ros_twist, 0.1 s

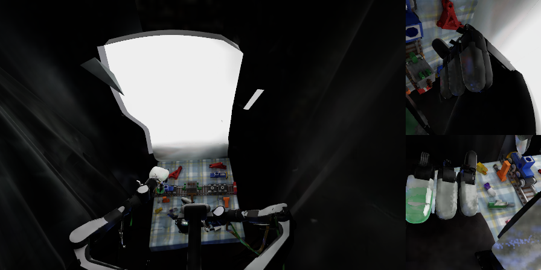R 336 108 165, 82 57 6, 40 -65 65, 90, tips 48 137 67, 57 19 76, 27 85 -6, 44 78 -15, 57 75 -29. L 495 193 98, -6 -48 -88, 98 -18 3, 41, tips 37 -106 73, 41 -42 80, 19 -77 4, 34 -75 -9, 48 -74 -22. Camera -47 -45 1183, 64 0 -77, -3 -100 -3

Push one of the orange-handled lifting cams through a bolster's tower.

right_twist: {linear: {x: -0.005, y: 0.000, z: -0.002}, angular: {x: 0.00, y: 0.00, z: 0.00}}
right_gripper: {position: 0.095}
right_thumb: {thumb_x: 0.000, thumb_y: 0.000, thumb_z: 0.000}
right_index: {index_x: 0.000, index_y: 0.000, index_z: 0.000}
right_middle: {middle_x: 0.000, middle_y: 0.000, middle_z: 0.000}
right_ring: {ring_x: 0.000, ring_y: 0.000, ring_z: 0.000}
right_little: {little_x: 0.000, little_y: 0.000, little_z: 0.000}
left_twist: {linear: {x: -0.030, y: -0.002, z: 0.004}, angular: {x: 0.09, y: -0.07, z: -0.63}}
left_gripper: {position: 0.052}
left_thumb: {thumb_x: 0.000, thumb_y: 0.000, thumb_z: 0.000}
left_index: {index_x: -0.001, index_y: 0.012, index_z: 0.004}
left_middle: {middle_x: 0.000, middle_y: 0.000, middle_z: 0.000}
left_ring: {ring_x: 0.000, ring_y: 0.000, ring_z: 0.000}
left_little: {little_x: 0.000, little_y: 0.000, little_z: 0.000}
